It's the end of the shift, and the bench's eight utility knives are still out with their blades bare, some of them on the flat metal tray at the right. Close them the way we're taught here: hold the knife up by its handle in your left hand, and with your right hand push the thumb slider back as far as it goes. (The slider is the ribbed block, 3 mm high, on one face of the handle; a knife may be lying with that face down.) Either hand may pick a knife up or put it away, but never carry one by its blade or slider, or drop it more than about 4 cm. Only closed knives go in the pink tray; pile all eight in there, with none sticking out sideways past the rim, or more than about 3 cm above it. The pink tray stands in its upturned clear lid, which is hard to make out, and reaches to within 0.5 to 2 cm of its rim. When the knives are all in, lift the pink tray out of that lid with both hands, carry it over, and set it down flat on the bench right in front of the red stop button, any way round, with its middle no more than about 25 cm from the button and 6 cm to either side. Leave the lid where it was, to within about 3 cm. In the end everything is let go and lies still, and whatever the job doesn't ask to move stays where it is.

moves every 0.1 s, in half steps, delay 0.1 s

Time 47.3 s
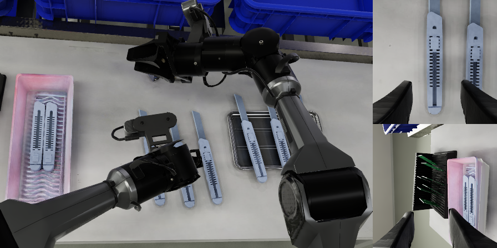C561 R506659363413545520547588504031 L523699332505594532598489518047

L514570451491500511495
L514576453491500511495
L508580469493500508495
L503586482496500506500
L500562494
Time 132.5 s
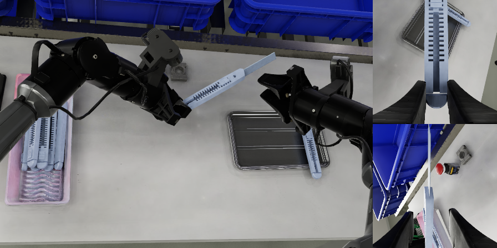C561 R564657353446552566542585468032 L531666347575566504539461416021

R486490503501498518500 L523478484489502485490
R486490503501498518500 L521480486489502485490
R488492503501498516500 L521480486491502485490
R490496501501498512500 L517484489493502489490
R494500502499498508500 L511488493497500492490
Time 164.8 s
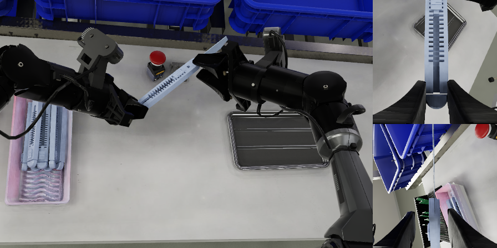C561 R534654358430548554540588474029 L510657341577562514550453428021

R514496481
R514496481
R511498483
R507500485
R503502486
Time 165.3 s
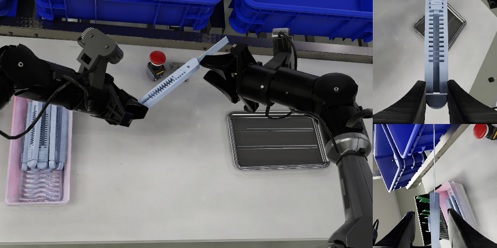C561 R537652356430548554540588474029 L510657341577562514550453428021

R501504488
R501504490
R501506490
R501506490
R501504492
R500502496
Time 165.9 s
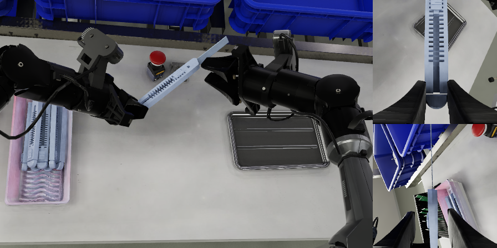C561 R537652355430548553540587473029 L510657341577562514550453428021

hold
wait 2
R486518519
R475536538
R462546555
R455544565
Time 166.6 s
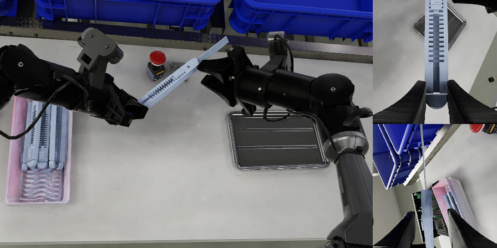C561 R534657358429550550541587471029 L510657341577562514550453428021

R475528544506504502500
R497518518
R512510499
R519510489
R517506491 L502496502
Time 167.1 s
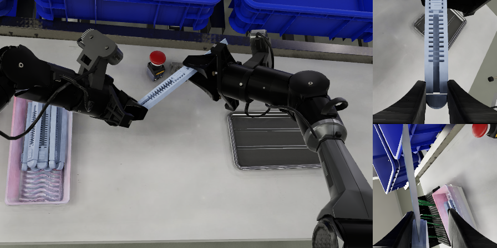C561 R531661361429547552539588472030 L511658340577562513550452428021

R510502497 L500496504
R489504485 L498494506
R470506470 L498496506
R455510456 L500496506
R444512450 L500494506
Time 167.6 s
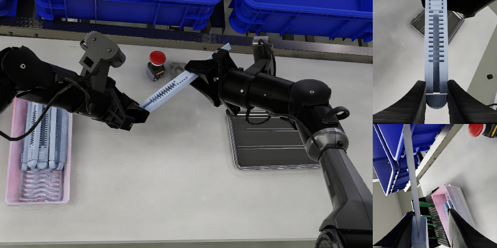C561 R530661359431547554538588472030 L511658340577562512549453427021

R442514449500496498500 L500496506
R442516449 L500496504
R438516445498494498500 L502496502
R438518443498494498500 L502496502
R438518443498494498500 L502496500
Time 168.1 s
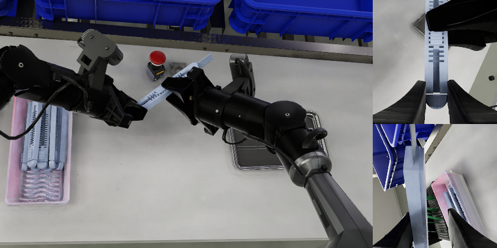C561 R519663349431547555538588472030 L510658341577562513550453427021

R438520443498494498500
R455516458498494498500
R472514474498494498500
R487512485500492496500
R489512487500490496500
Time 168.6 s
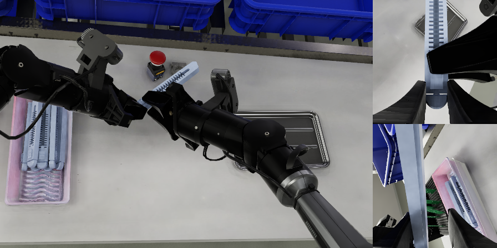C561 R513664343432547556537588471030 L510658341577562513551453427021

R491510487500490496500
R491508487500490496500
R491496487500490496500
R489486489500490496500
R498474474500490496500
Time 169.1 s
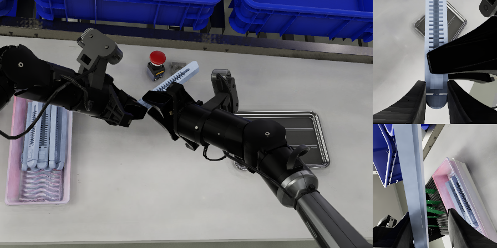C561 R514663343432547556537588470030 L510658341577562514550453428021

R507464460500490496500
R525466466500490496500 L500506498
R540474479500490496500 L500508498
R548492502501492486500 L483524493499492508490
R547500514504490476500 L467538491499482512490
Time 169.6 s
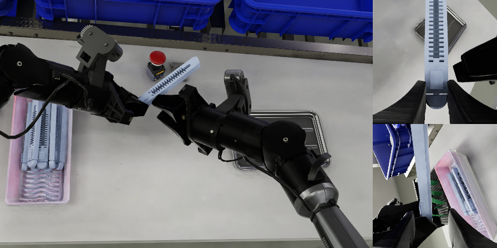C561 R519657338430548552539588471030 L510657341578561516551453428021

R521518520505486464500 L446554492501470518490
R498534526505484456500 L434562493502462522490
R484550531504486452500 L428566494504460524490
R477552532506486450500 L426566496504458524490
R479548538510488451500 L424566498504458526490
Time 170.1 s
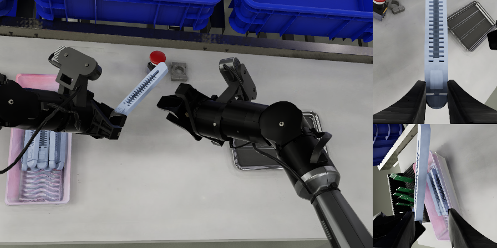C561 R519662340438565544563574479030 L499666339564569534573461443021

R481544545512488451500 L424566500506458527490
R480540547514488451500 L422566502508460527490
R480538549516486451500 L422564502510460527490
R479536544518486453500 L425562504510462527490
R479534542517486455500 L429558505512464527490
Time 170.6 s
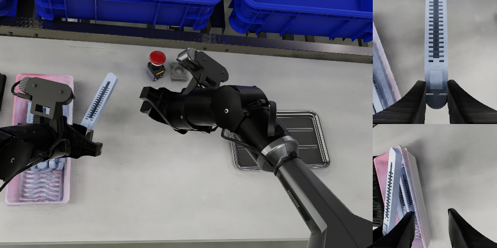C561 R514671344455581538584553487030 L486677337542577548590471467021

R481526541517486459500 L437552507512470527490
R483520541517486463500 L443546506512476525490
R485514539519486467500 L451540506510482525490
R487510537518488471500 L452542504508484527490
R491500533518490479500 L461534505504492522490
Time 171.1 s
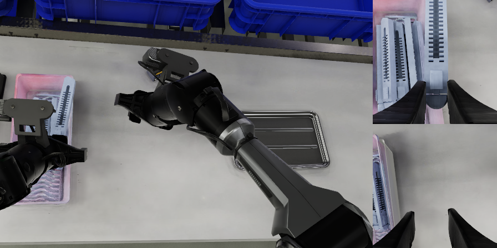C561 R510679347474590535595530496030 L474685337519578560598482493021

R492496531517490481500 L464538503504496524490
R492494531517490483500 L464538503502498526490
R494492532519492485500 L464538503502498526490
R496490530519492489500 L464536503502498526490
R498486528519494493500 L464534503502500528490
